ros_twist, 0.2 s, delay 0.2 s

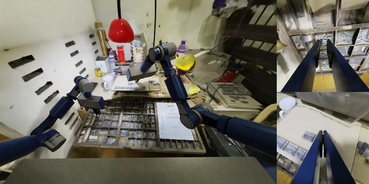R 644 14 148, 58 25 -77, 37 -93 -1, 1. L 540 306 -74, 5 -1 -100, -18 -98 0, 14. Base. Head 0 42. Camera 113 -2 513, 75 0 -66, -1 -100 -1

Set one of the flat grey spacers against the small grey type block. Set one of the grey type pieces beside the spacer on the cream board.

right_twist: {linear: {x: 0.000, y: -0.005, z: -0.009}, angular: {x: 0.00, y: 0.00, z: -0.01}}
right_gripper: {position: 0.000}
left_twist: {linear: {x: 0.014, y: 0.007, z: -0.023}, angular: {x: 0.00, y: 0.08, z: -0.28}}
left_gripper: {position: 0.013}
cmd_vel: {linear: {x: 0.000, y: 0.000}, angular: {z: 0.00}}
head: {pan: 0.00, tilt: 0.00}
